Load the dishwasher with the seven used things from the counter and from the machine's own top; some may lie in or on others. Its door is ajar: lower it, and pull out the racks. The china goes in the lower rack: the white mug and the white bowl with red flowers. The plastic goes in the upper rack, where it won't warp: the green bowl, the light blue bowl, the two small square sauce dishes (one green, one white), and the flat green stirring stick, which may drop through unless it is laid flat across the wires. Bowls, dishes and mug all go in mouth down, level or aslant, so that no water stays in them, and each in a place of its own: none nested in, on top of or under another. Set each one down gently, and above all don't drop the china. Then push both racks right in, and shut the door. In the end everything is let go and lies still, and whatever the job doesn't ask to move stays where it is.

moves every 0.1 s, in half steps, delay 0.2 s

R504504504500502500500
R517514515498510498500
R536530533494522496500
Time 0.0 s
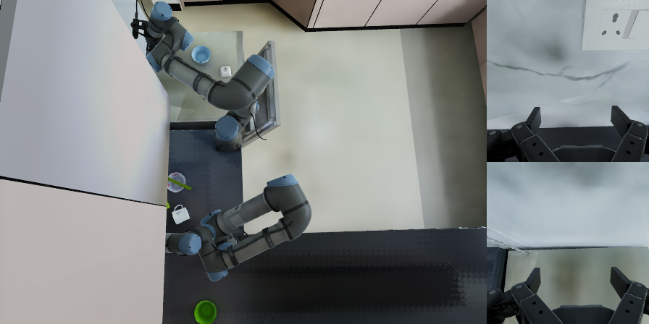C579 R382819451452588498498501600087 L386816227415552501500499600087

R559546549490536493500
R580562560486546493500
R601576568485556491500
R623588573483566491500
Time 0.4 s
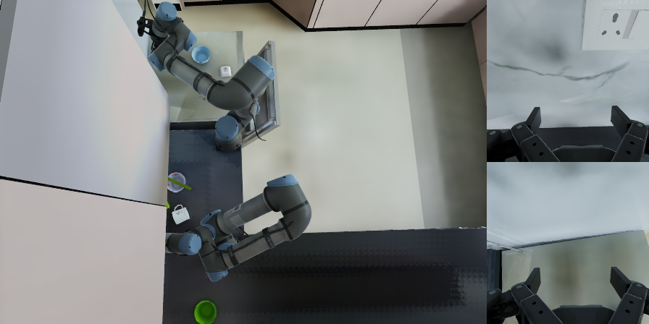C579 R389825457455589502513505599087 L386816227415552501500499600087

R643596571483574489500
R662602566481582491500
R678606555481588491500
R693610543479592492500
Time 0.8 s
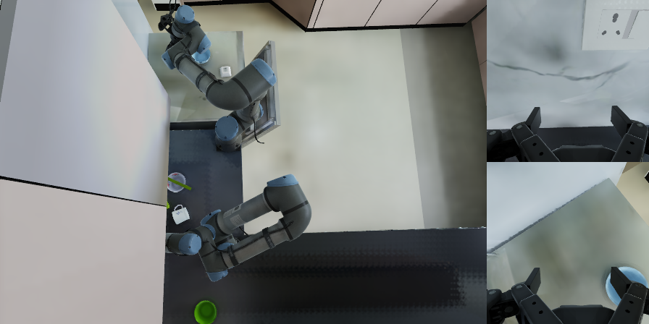C579 R412841470463592510553513584087 L386816227415552501500499600087

R705612523479596490500
R710612504481600493500
R712608484482602493500
R711604462482602493500
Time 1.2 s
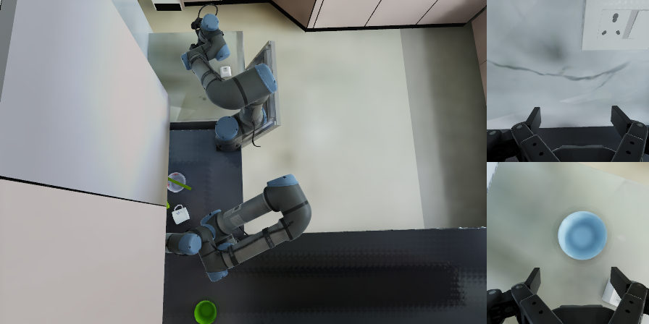C579 R448861477476596515591517538087 L386816227415552501500499600087

R705600441482600493500
R694594422484600493500
R679586409488598495500
R662576398488594495500
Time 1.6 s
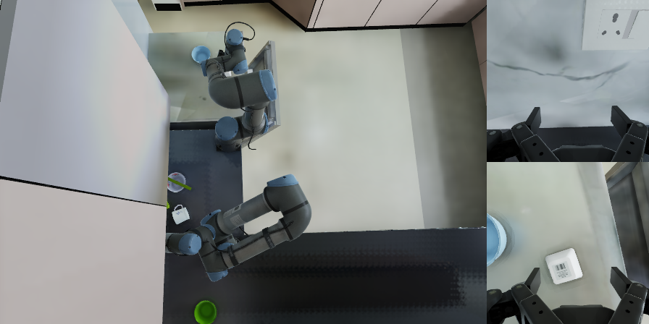C579 R481878471489598516597514481087 L386816227415552501500499600087

R645570390490588495500
R625560387490580493500
R605552389492572493500
R586542398494564494500
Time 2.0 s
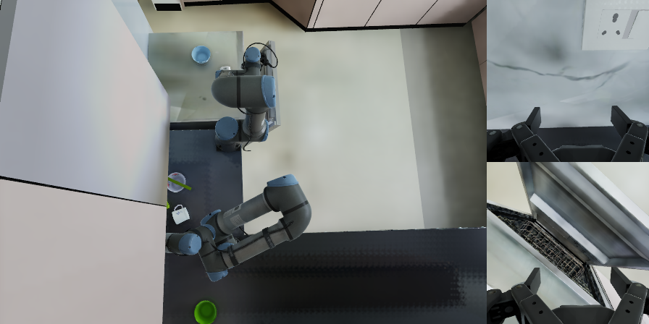C579 R515894450502599510564506424087 L386816227415552501500499600087

R569536409494556496500
R552528424496546496500
R534520442496532498500
R521510465498518498500
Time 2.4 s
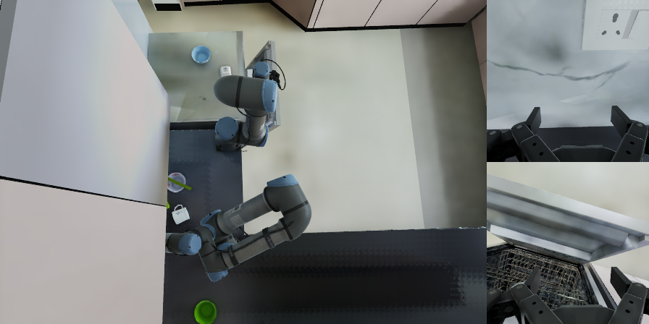C579 R530901432509600504530501405087 L386816227415552501500499600087

R509504487500508500500
R502500496
hold
hold
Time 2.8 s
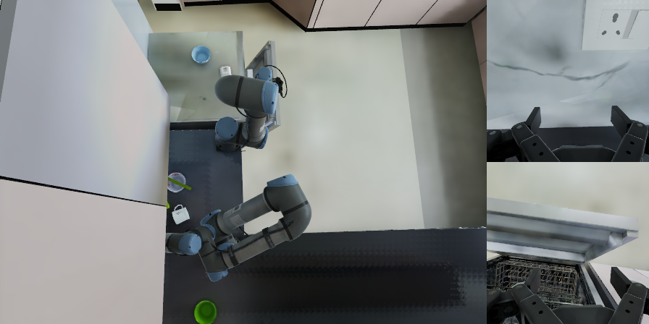C579 R534903426510599502519500402087 L386816227415552501500499600087

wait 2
R500506502
R500522506500502498500
R497546510500504498500
R493568512498508498500
R489584509498510498500
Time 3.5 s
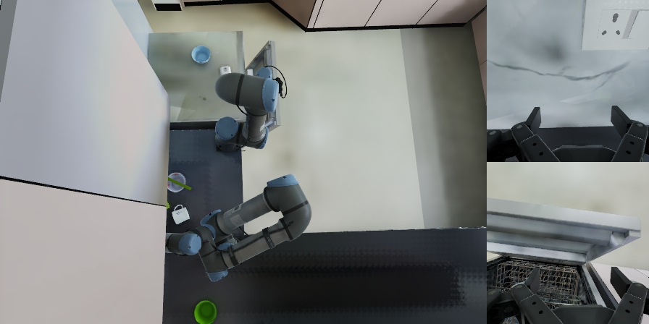C579 R534906427510599502518500402087 L386816227415552501500499600087

R488594503500510498500
R486596493500510496500
R485592485500510498500
R485582481500510498500
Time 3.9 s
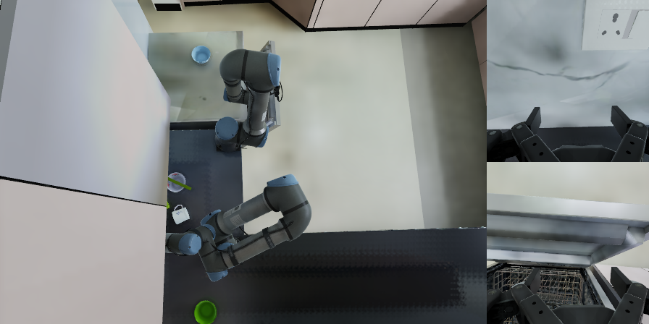C579 R532921428512599501512500401087 L386816227415552501500499600087

R488568477500508498500
R490552479500506498500
R493532485
R496514494
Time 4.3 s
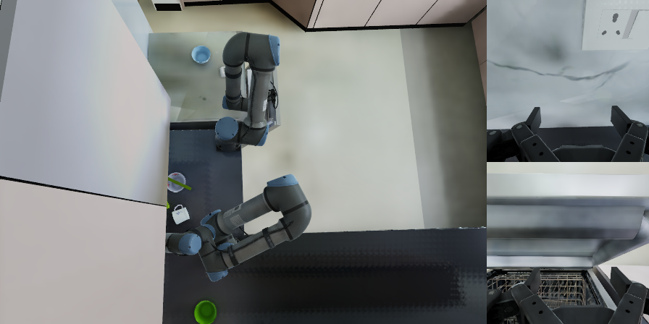C579 R529935424513599501506500400087 L386816227415552501500499600087

hold
hold
hold
hold
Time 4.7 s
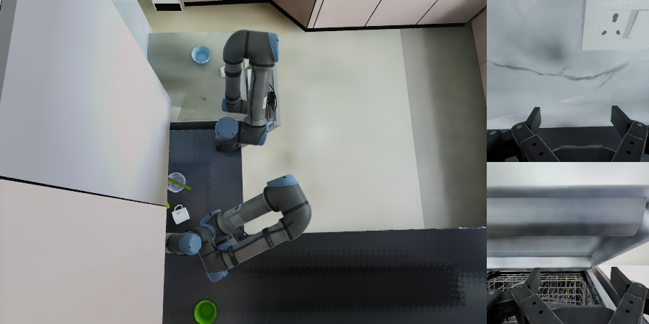C579 R529938423513599501505500400087 L386816227415552501500499600087

R512504501 L500500500500500500460
R524508502 L500500500500500500460
R526508502 L500500500500500500460
R524510502 L500500500500500500461
R526510500 L500500500500500500477
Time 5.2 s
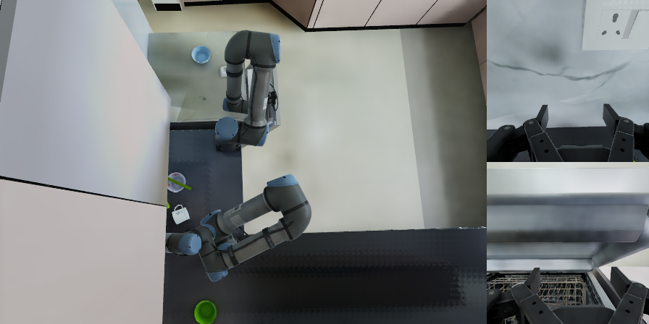C579 R531938423514599501505500400087 L386816227415552501500499600063

R522510502 L500500500500500500485
R520508499
R522510502
R530512500
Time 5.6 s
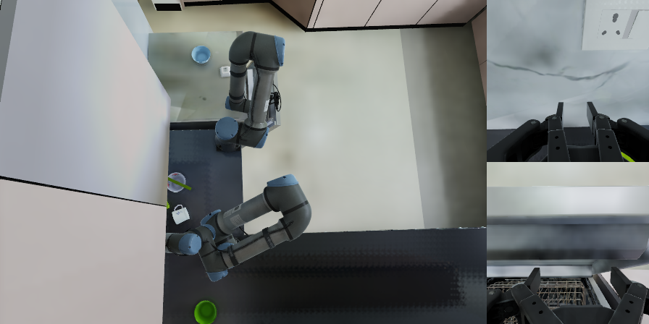C579 R535940424514599501505500400087 L386816227415552501500499600032

R530512502500500504500
R520508501
R522510502500500504500
R524510502500500504500
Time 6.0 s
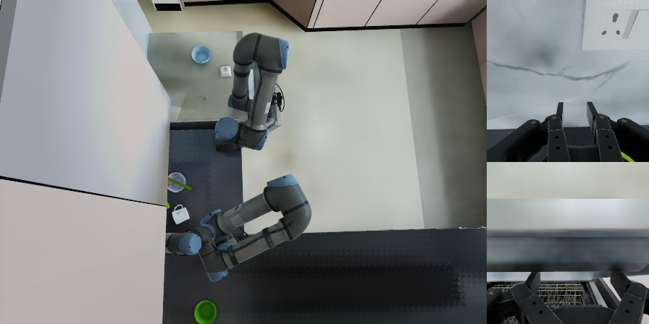C579 R540942424512599501505500400087 L386816227415552501500499600032

R532514502500500506500
R522508502
R522510502500500506500
R524512502
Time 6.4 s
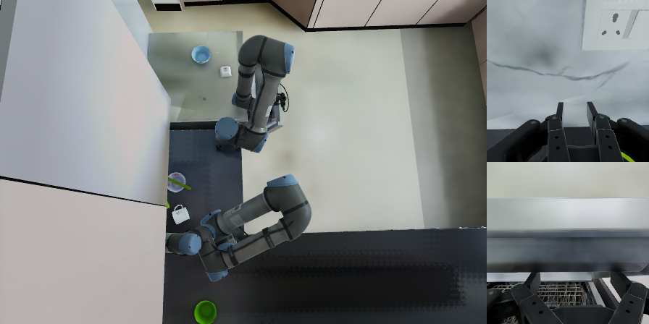C579 R544944424509600500505500400088 L386816227415552501500499600032

R532514502500500506500
R530514502500500506500
R530514502499500508500
R522510502
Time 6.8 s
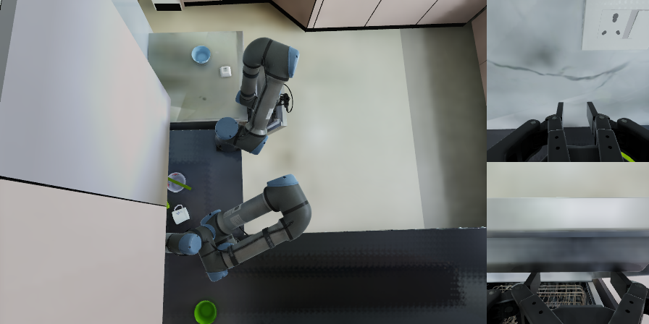C579 R549946424506600500505500400088 L386816227415552501500499600032

R522512502500500504500
R522514502
R530518502500500504500
R528516500
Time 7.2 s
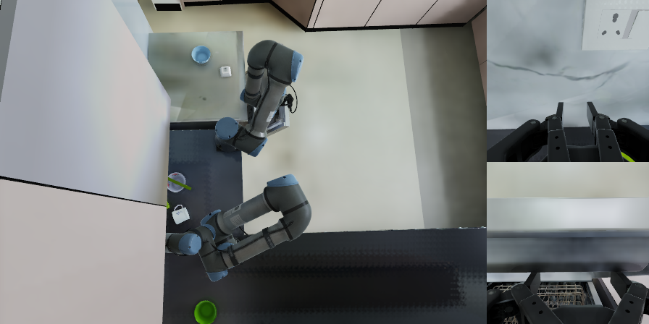C579 R553948424503600500505500400088 L386816227415552501500499600032

R530516500500500504500
R522512502
R522514502
R522516502
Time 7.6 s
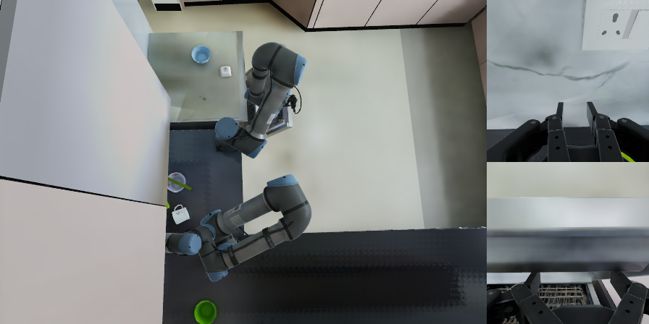C579 R558950424501600500505500400088 L386816227415552501500499600032

R528520500
R528520500
R528520500500500498500
R522516502
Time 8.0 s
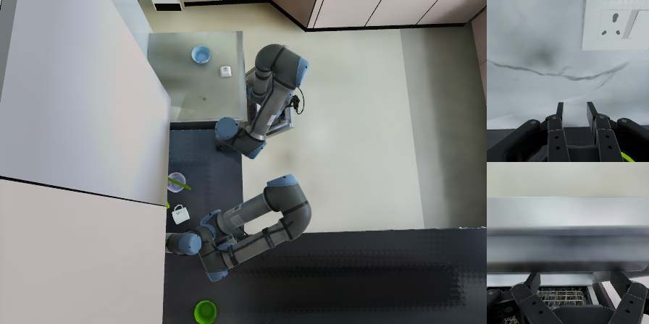C579 R562953425500600500505500400088 L386816227415552501500499600032

R522518502
R524518502
R528522500
R526522500
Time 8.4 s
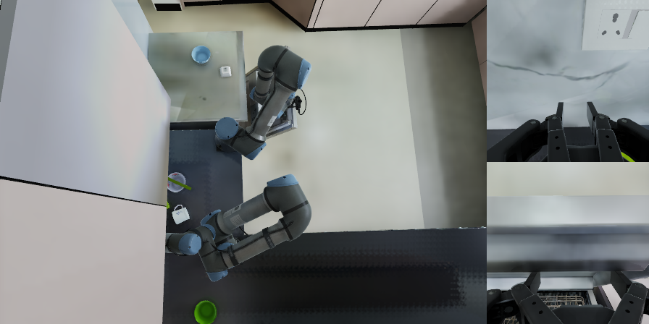C579 R566956425501600500505500400088 L386816227415552501500499600032

R526522500500500498500
R522518500
R522518502
R524520502
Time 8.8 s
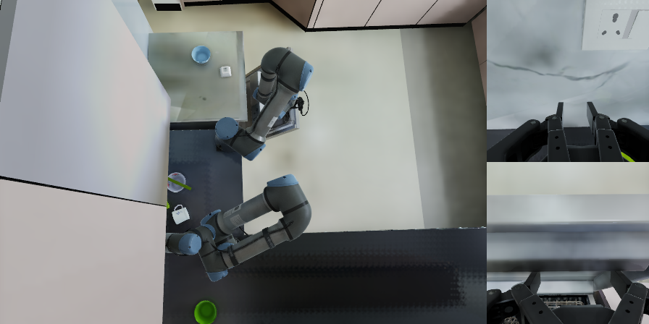C579 R571960425502600500505500400088 L386816227415552501500499600032

R526524502
R526524500
R524524500500500498500
R520520499
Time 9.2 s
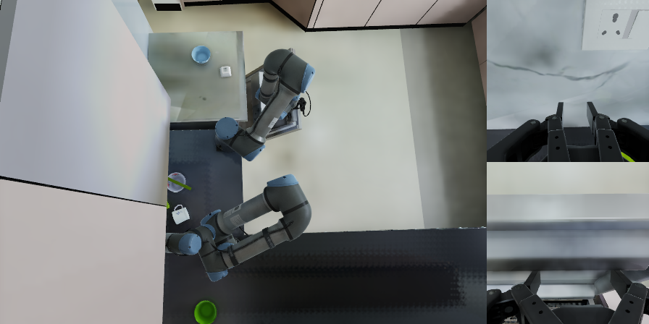C579 R575964425502600500505500400088 L386816227415552501500499600032

R520520499
R522522502
R524524500
R524524500
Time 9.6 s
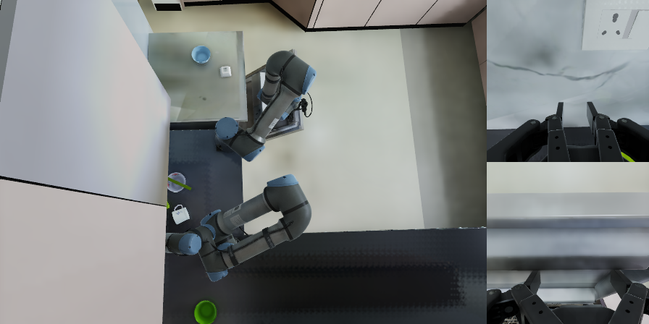C579 R578967425503600500505500400088 L386816227415552501500499600032

R524524500500500498500
R522522502
R520522501
R522522500
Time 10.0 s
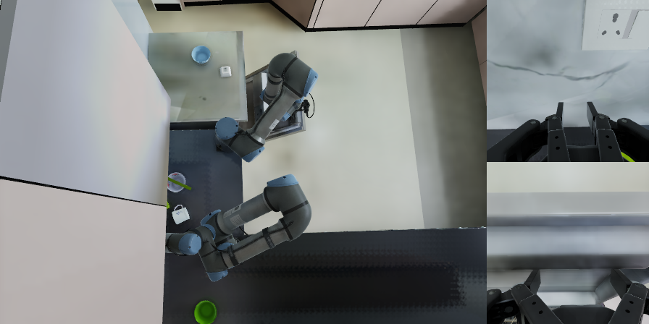C579 R583972426504600500505500400088 L386816227415552501500499600032

R522526500
R522526500500500498500
R522526500
R520522499
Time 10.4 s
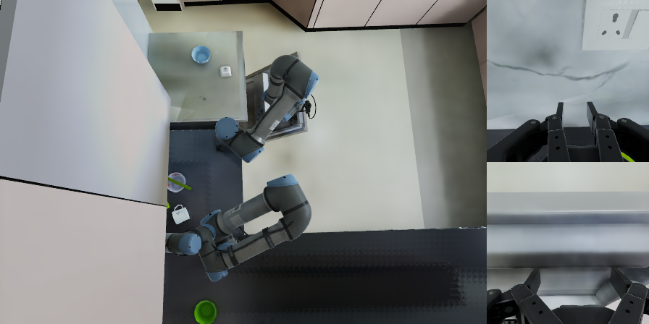C579 R586976426504600500505500400088 L386816227415552501500499600032

R520524499
R518524499
R522528500
R522526500500500498500
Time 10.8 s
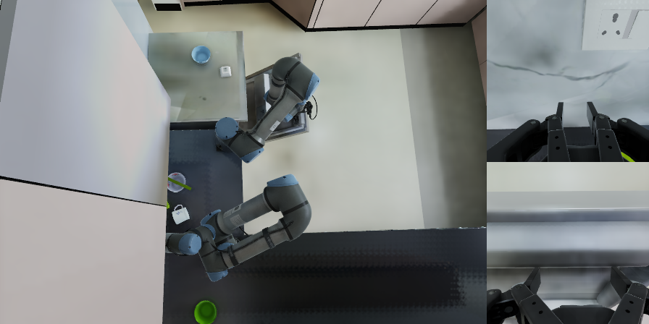C579 R590980426505600500505500400088 L386816227415552501500499600032

R522528500
R518522501
R518522501
R518524499
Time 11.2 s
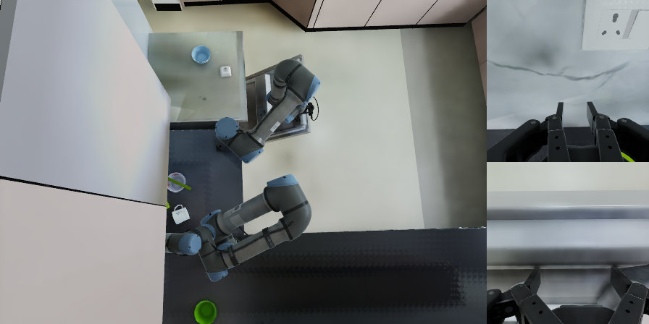C579 R594984426506600501505500400088 L386816227415552501500499600032

R520528499
R520528499498500498500
R520526499
R516520499
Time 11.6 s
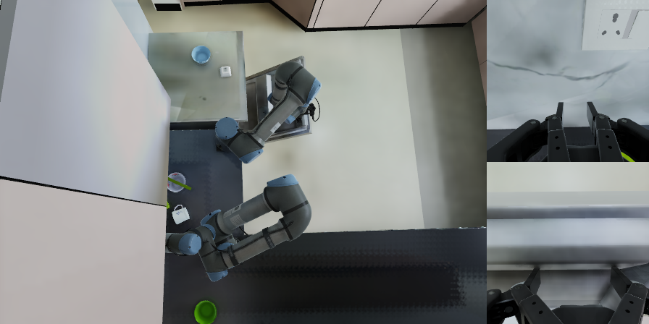C579 R597989426506600501505500400088 L386816227415552501500499600032

R516522499
R516524499
R518530499
R518528499500500498500
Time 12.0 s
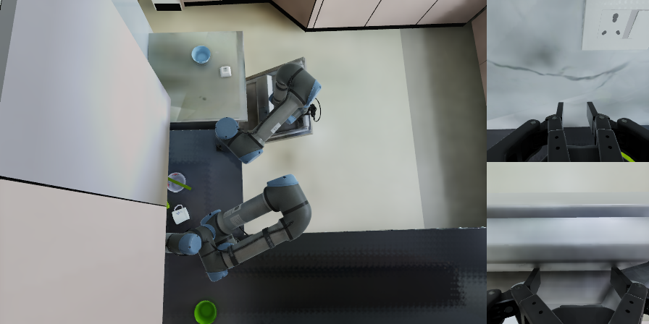C579 R600993427507600500505500400088 L386816227415552501500499600032

R518528499
R516522499
R514522499
R514524499
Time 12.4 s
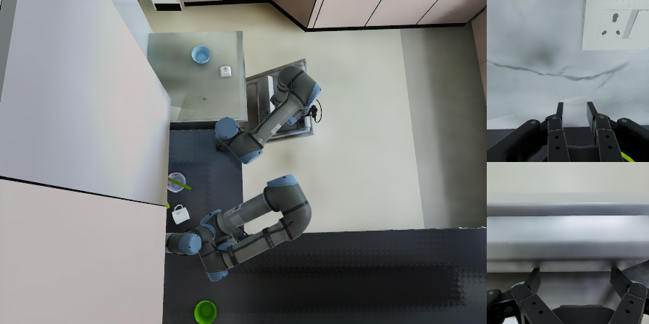C579 R603997427508600500505500400088 L386816227415552501500499600032

R518530499
R518530499
R518530499500500498500
R512522499
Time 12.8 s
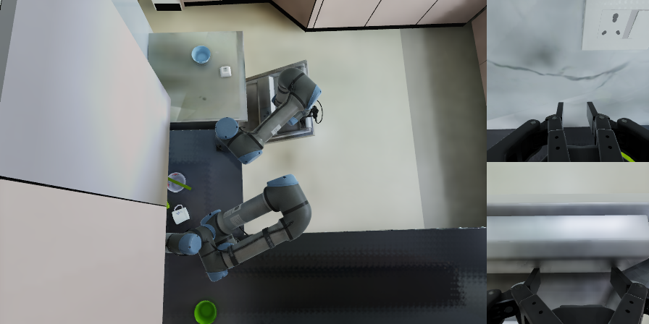C579 R606999427508600500505500400088 L386816227415552501500499600032

R512524499
R512524501
R516530501
R516530499
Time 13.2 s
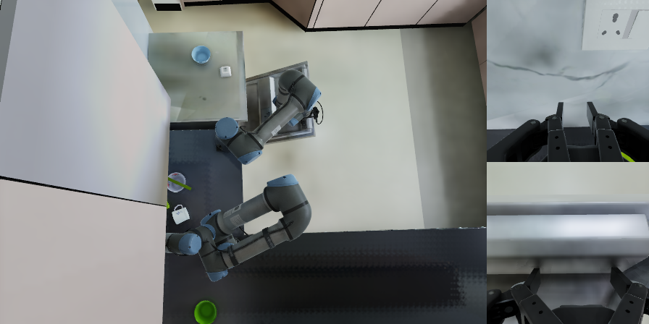C579 R608999427509600500505500400088 L386816227415552501500499600032

R516532499500500498500
R512524499
R508524501
R508528501
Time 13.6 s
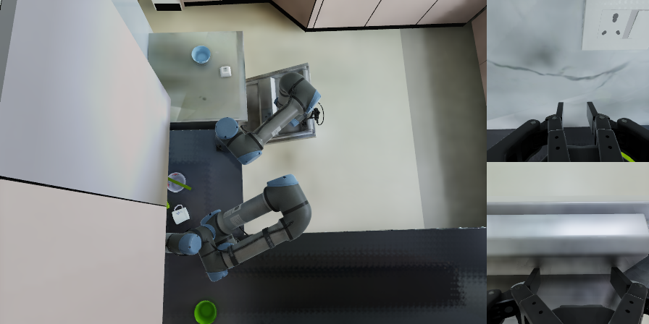C579 R611999427509600500505500400088 L386816227415552501500499600032

R508534501
R508534501
R506534500500500498500
R506532500
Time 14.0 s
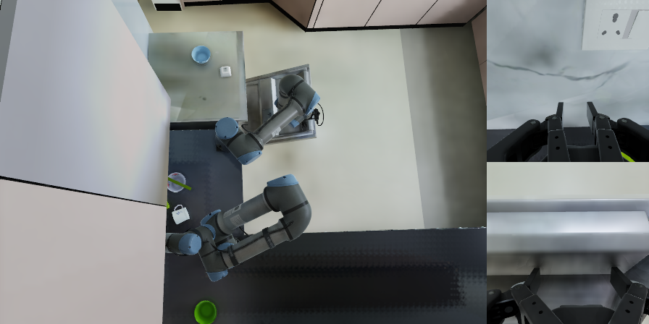C579 R613999428510600500505500400088 L386816227415552501500499600032

R506532500
R506530502
R506534500
R504534500
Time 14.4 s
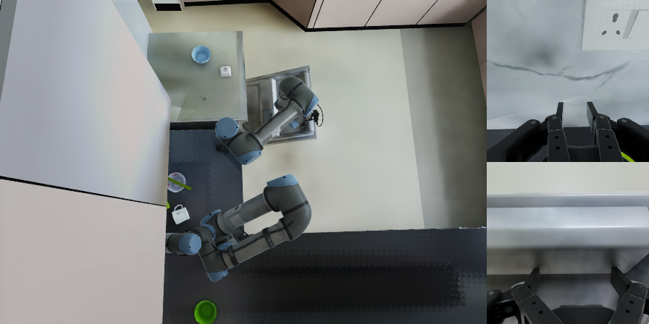C579 R614999428511599501505500400088 L386816227415552501500499600032

R504534500500500498500
R504530500
R504530500
R504532502
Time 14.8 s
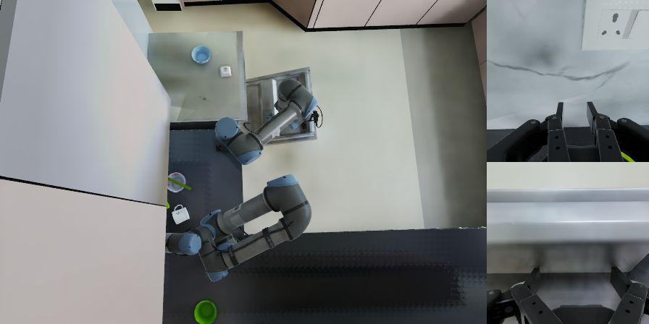C579 R615999428511599501505500400088 L386816227415552501500499600032

R502534500
R502536500
R502534500
R502532500500500498500
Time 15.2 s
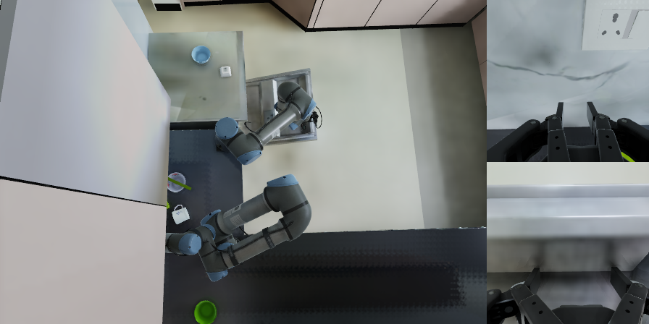C579 R615999429512599501505500400088 L386816227415552501500499600032

R502530500
R502532500
R502534502
R500534502
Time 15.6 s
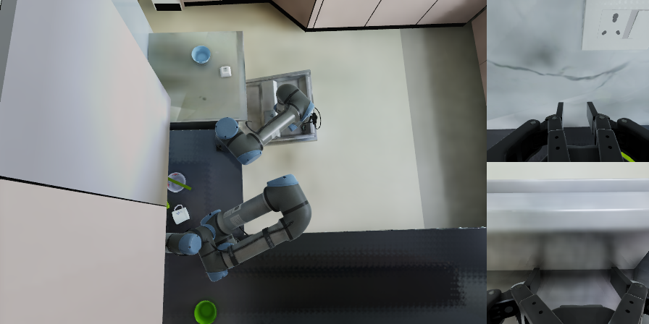C579 R616999429513599501505500400088 L386816227415552501500499600032

R498534502
R498530500498500498500
R498532500
R498532500
